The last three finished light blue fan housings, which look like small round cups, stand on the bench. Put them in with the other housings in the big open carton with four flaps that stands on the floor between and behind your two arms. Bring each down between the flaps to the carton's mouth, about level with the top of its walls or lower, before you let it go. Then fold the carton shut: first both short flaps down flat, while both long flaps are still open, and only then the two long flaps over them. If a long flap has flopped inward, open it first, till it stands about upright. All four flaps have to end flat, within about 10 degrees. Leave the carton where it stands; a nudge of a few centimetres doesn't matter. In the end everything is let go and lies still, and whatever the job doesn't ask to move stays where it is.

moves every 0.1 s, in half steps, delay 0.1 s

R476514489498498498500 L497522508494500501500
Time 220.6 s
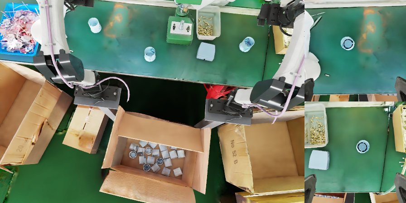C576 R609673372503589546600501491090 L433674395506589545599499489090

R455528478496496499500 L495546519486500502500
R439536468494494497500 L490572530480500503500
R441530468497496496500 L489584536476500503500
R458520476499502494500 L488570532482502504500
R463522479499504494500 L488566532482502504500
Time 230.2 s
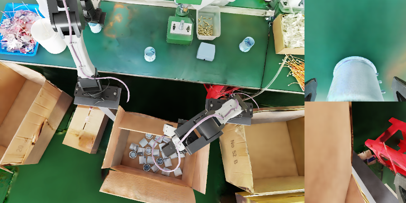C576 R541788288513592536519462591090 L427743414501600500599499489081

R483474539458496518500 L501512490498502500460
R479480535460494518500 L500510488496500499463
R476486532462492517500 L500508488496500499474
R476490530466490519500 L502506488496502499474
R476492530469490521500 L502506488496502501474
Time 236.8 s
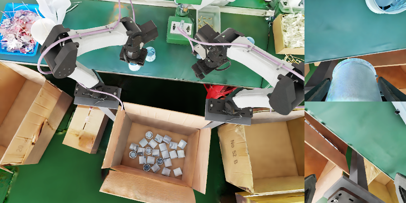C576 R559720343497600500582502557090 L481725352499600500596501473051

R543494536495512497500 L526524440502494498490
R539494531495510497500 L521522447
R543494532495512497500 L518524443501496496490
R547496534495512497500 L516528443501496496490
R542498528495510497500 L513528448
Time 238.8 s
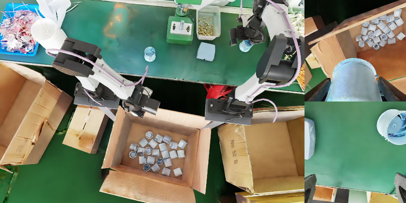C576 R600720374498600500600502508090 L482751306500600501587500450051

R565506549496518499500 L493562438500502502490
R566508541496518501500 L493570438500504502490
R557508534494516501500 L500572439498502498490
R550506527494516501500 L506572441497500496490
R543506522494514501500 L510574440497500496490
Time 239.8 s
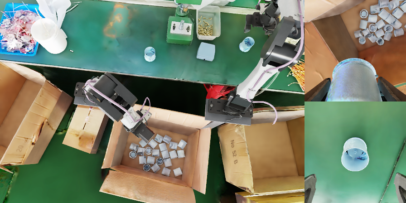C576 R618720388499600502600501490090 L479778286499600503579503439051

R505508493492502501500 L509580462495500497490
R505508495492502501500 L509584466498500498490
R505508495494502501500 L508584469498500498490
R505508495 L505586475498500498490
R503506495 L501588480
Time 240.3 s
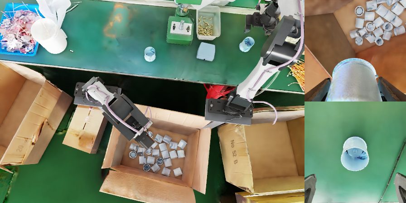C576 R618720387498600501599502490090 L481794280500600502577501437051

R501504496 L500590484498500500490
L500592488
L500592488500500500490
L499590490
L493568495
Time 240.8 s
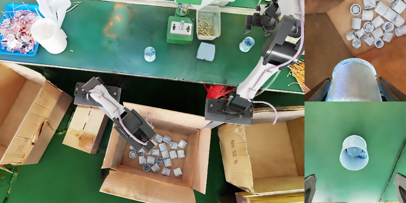C576 R618721387498600499599502489090 L482811277501600501576500435051

L490558501500500502490
L490552503
L490556503
L489552506
L485544508505500505490
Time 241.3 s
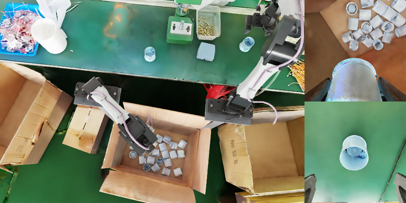C576 R618721387498600499599502489090 L483821275502600499576498435051

L483536510505500505490
L483532510505500505490
L480532515505500505490
L478534517505500505490
L478534517505500505490
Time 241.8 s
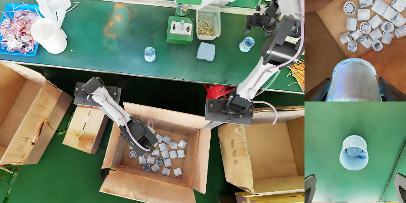C576 R618721387498600499599502489090 L484826273503600499575497434051

L480528515505500505490
L482522513505500505490
L484516512505500505490
L480516515505500505490
L478516519505500505490
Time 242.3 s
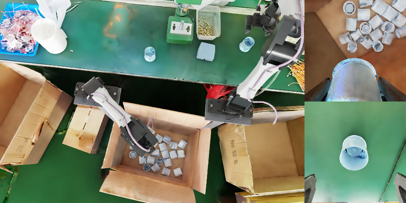C576 R618721387498600499599502489090 L484828273503600499575497434051

L476516519505500505490
L480514517505500505490
L489508508
L496502503
hold
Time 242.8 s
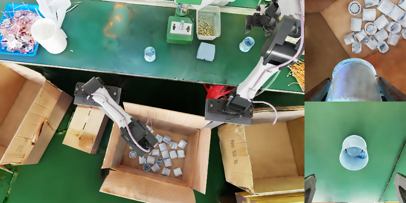C576 R618721387498600499599502489090 L482830275501600501575500434051

hold
hold
L498500502500500500538
L500500502500500500538
R500526498 L501470504500500500528
R497552494 L501440506500498500500
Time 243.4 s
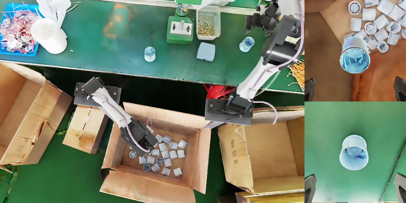C576 R618721387498600499599502489090 L482830275501600501575500434088

R497568494 L501412506
R500566502 L511396494495496497500
R504556512508500497500 L520404485493496493500
R504554516506500497500 L519408489495494495500
R504554516 L510408501497494496500
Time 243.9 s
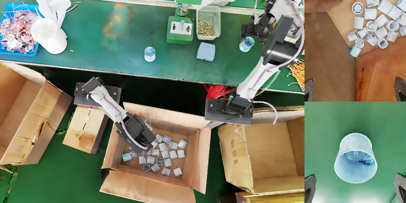C576 R617733383497600497599503489090 L480815277500600501575501434088

R504548516 L507416507500494498500
R504544512 L507412509500492498500
R504540512 L508410513500490500500
R502532512 L508418513500492500500
R501524510 L508416517500490498500
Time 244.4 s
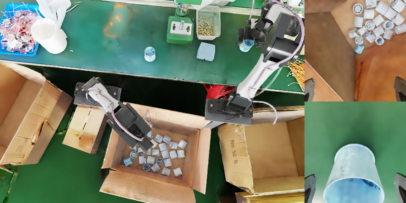C576 R617742384498600498599502489090 L480799278500600501577500436088

R501516508 L502416526500490500500
R501512506 L503426524500492500500
R498510502500500500490 L506422525500492500500
R498510502500500500490 L506420529500492500500
R498510500500500500494 L500430532502492502500
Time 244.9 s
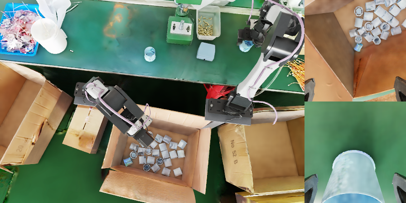C576 R618744385498600499599502489083 L480784282501600500580500440088

R498510500498500500460 L501426538502492500500
R498510502498500500460 L500426542502494502500
R498508502500500500464 L496434543502494502500
R500506502500500500475 L500432546502494502500
R500504502500500500475 L499432553502494502500
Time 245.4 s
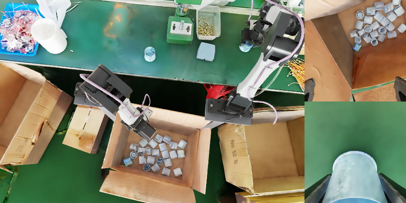C576 R618745385498600499599502489051 L482770288501600500584499445088

R498504502500500500475 L496436555502494502500
L498434559502494502500
R498502500 L494434561503496504500
L495436563503496504500
R500490500 L495436567503496504500
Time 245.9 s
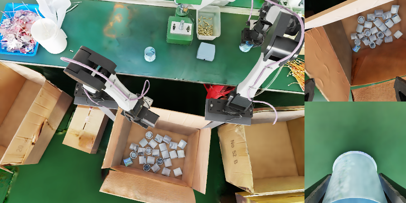C576 R618745385498600499599502489051 L483758298502600500588498452088

R500476500 L496438569503494504500
R500472500 L496448559
R500442502 L502444560500496502500
R501414504 L509440563500496500500
R501392506 L512434573500494498500
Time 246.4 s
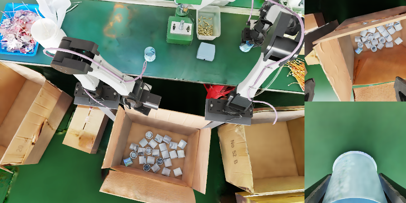C576 R618743384498600498599502488051 L483748311499600501591502460088

R500378502 L513432575499494496500
R497388494 L509434576500496498500
R496404488 L508436574500496498500
R494432483 L505450552
R494450485 L507452551502502498500
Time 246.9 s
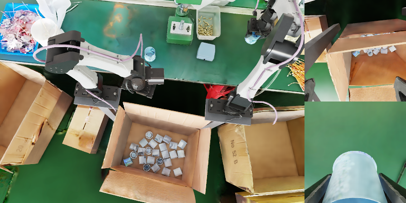C576 R618729387498600499599502488051 L485737326499600500595501470088

R496460488 L508450557502500498500
R499460494 L511454553
R500460500506498499490 L515452561501498496500
R500460500506498499490 L513456565502498498500
R500464502506498499490 L513460563
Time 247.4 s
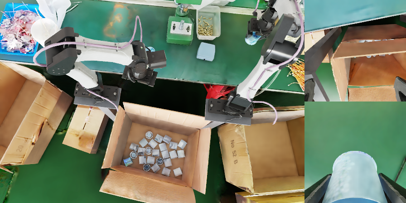C576 R618727385497600497599502488051 L487730336499600500597501474088

R498478500 L515464567502496498500
R498494498 L516464570502498498500
L516466572502496498500
R498504500 L523468578503496495500
R500504502 L523472580502496498500
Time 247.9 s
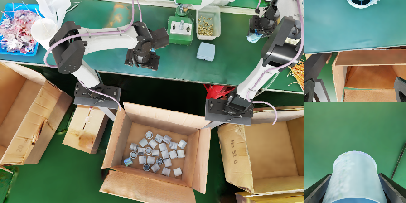C576 R618723385498600499599502488051 L490724350499600499598501482088

R500504502 L524474584502496498500
R500504502 L519478566
L516482554503500495500
L515486546
L517488548504500497500
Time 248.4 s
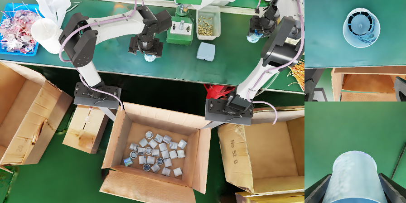C576 R618723385498600499599502489051 L493722363498600498599501486088

L516488544
L513488539503500495500
L511488533
L510488531
L510490529503500495500
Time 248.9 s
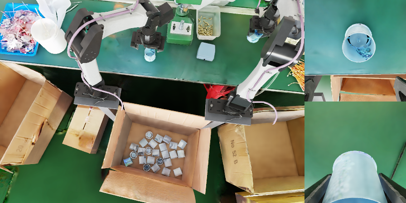C576 R618723385498600499599502489051 L495722369498600498599502488088

L512490529
L510490529504498497500
L510488525
L507488519505500495500
L504488516505500495500
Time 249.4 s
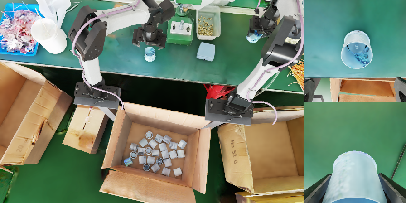C576 R618723385498600498599502489051 L496722372498600498599502489088

L504490514505500495500
L504490514505500495500
L504490514505500495500
L504490512505502495500
L506490511505502495500
L507490509505502495500
L507490507
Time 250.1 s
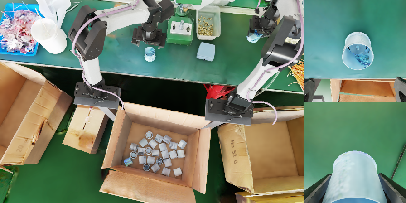C576 R618723385498600499599502489051 L496722373498600498599502489088

L505492507
L503492504
L500494502
hold
hold
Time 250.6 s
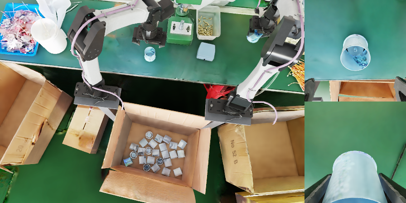C576 R618723385498600499599502489051 L497720373500600500599500488088

hold
hold
L500526498
L501552496
L499582494
L499600490
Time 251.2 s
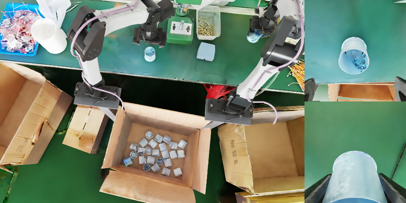C576 R618723385498600499599502489051 L497723374501600501599499488088

L503578494
L506576497
L504576497
L499580494497498505500
L495582491495498507500
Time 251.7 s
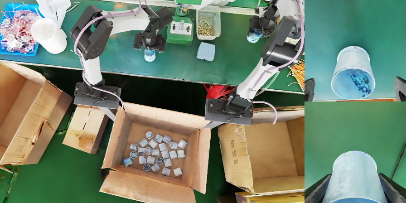C576 R618723385498600499599502489051 L497735374502600502599498488088

L497562492495498505500
L497548490
L494536489497498505491
L492534485495500505491
L488532484493498507460
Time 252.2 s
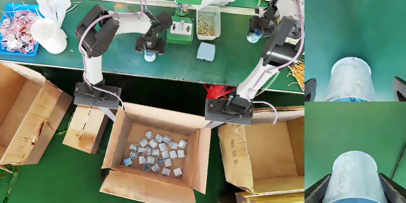C576 R618723385498600499599502489051 L498741375503600503599497488082

L486530484493498509460
L487530482493498509462
L485530482493498509474
L486528484493498509474
L486526484493498507474
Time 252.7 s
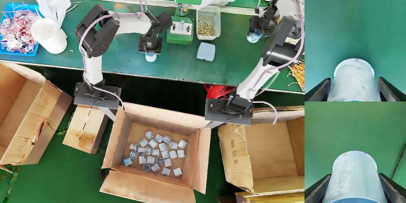C576 R618723385498600499599502489051 L499741375503600503599497488051

L486510484493498507490
L486496484493498507490
L486466484493498507490
L486436484493498507490
L488394486493498507490
L497360492
L495388491
L486432484
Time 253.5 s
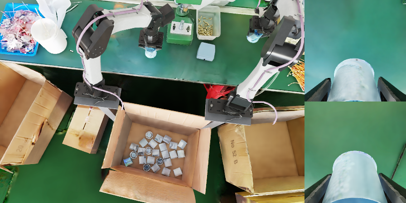C576 R618723385498600499599502489051 L499728375502600502599499488051

L477476477493498507490
L483490480493498507490
L490490487
L495490491
L497490492
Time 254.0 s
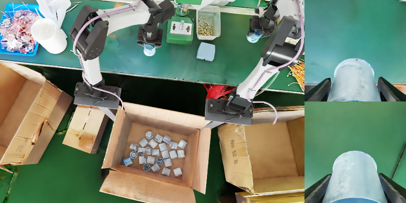C576 R618723385498600499599502489051 L497724374499600500599501489051

L501490496
L504490499
L506490501
L506492503
L504494501
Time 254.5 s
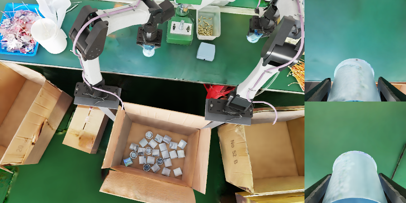C576 R618723385498600499599502489051 L496723373498600499599502489051

hold
hold
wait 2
R475500483 L489502479500502500490
R449500469 L478502461500504500490
R429500451500498500490 L470506444500506500490
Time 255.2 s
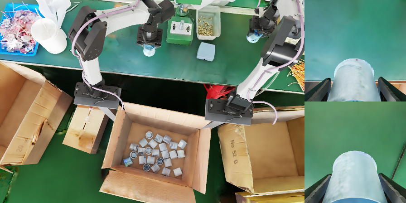C576 R617724384498600498599502489051 L496722372500600500599500489051

R416488449 L468512442500506502490
R421482453508500497490 L472518447500506502490
R447486467508502497490 L481520464
R447492465 L481522464500504500490
R442496462 L480524458500504500490
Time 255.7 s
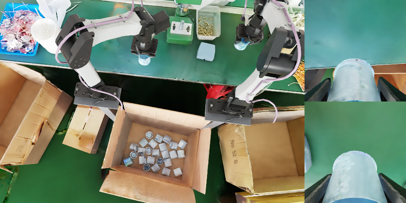C576 R602723376498600497600502493051 L491722361500600500599500483051

R428496449502502500490 L474526447500506500490
R444492459 L482522458
R446492461 L482524458500504500490
R443496455 L481530452500504502490
R436498448502504498490 L478534444498506502490
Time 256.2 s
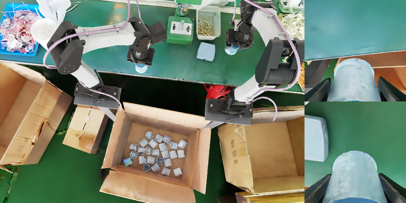C576 R590723369498600498600502494051 L488724352501600500598499478051

R430496447 L478536443500506502490
R432496447502504498490 L480536444500506500490
R447496453502506498490 L483534454
R447498451500508498490 L486536456500502500490
R444498445500508498490 L489540453500502502490
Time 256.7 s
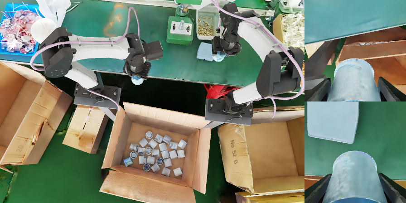C576 R575723361498600499600502498051 L484728340500600500596500471051

R455500452500506498490 L490536461
R456502446500506498490 L490538461500502502490
R456504444498508498490 L490540461500502500490
R467504450499506496490 L489536467
R464506446 L489538465500502500490
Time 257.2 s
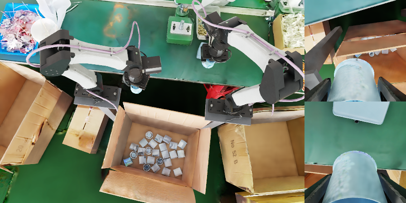C576 R562723352497600499600503500051 L482734330500600500594500466051

R463510440500506498490 L492540461502502500490
R475510451 L492534469
R473514449502504498490 L491536467502502502490
R468518446504502499490 L493540465502502502490
R476514455 L488540471
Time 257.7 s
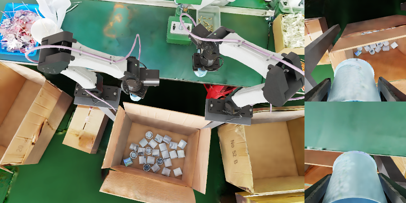C576 R554725342499600497600501501051 L482738322502600500592498462051

R477518451504502499490 L486544470503502504490
R477522449506502501490 L487546467503500504490
R483520454 L488540473
R485524450506500501490 L488542471503500504490
R485528448506502501490 L489546467502502502490
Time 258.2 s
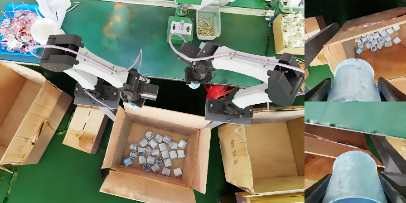C576 R547729331500600496600501507051 L481743314501600500590499457051

R490526455 L486542474
R491530451506500501490 L486548470503502504490
R493534449506500503490 L489550467503502504490
R498530456 L486546474
R496532454505498503490 L486552470503502504490
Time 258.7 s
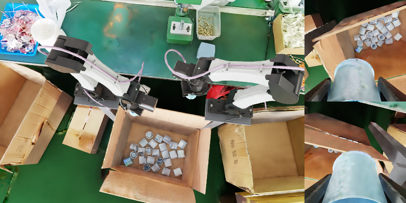C576 R545735319501600496599500513051 L480749307501600500588499452051

R493534450505498503490 L487558463502502502490
R496530458 L486552472
R497536452504498501490 L485558468502502502490
R497540448504498501490 L491562463502502500490
R502536457 L488556473
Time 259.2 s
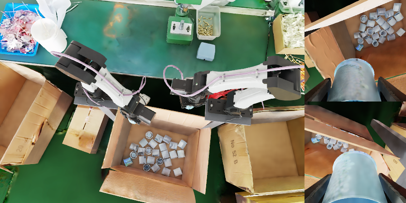C576 R543741308500600497598501519051 L479757298501600500585499448051

R500538456504500501490 L488560473502502502490
R495540450505500503490 L494560473502502500490
R498536458 L493554481
R498540454504498501490 L495556477502504500490
R493544452505500503490 L504554473
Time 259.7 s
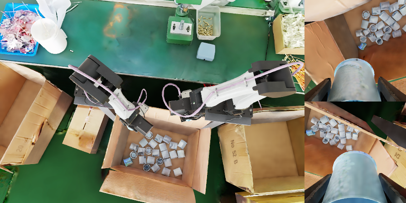C576 R542748297501600497597500526051 L477767292499600501583501444051

R498544454504498501490 L503554477500502498490
R499550452504496501490 L498554482502502498490
R495554452505498503490 L498554484500502498490
R495558448505496503490 L496558482502504500490
R493562447503496506490 L496560484
